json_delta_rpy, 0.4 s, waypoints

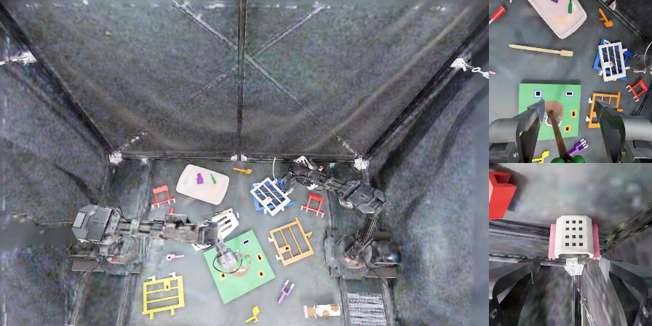R 331 -358 76, 21 -63 -75, 95 32 -1, 65. L 30 57 313, 33 -14 -93, 48 -83 30, 63. Camera -197 -1 1249, 44 -2 -90, 2 -100 3

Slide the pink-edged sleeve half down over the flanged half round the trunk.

{"right": {"position": {"x": 3.8, "y": -6.4, "z": -9.9}, "rotation": {"roll": 0.1, "pitch": 0.0, "yaw": 0.0}}, "left": {"position": {"x": -0.1, "y": -0.2, "z": 0.0}, "grip": 0.97}}
